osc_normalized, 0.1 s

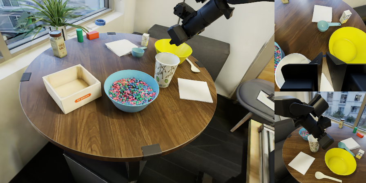R 581 -69 142, 59 -10 -80, -17 -99 -1, 6. Camera 425 509 397, 32 -67 -67, -86 -51 10

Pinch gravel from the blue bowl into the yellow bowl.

[0.010, -0.125, -0.069, 0.004, 0.020, -0.026, 1.00]
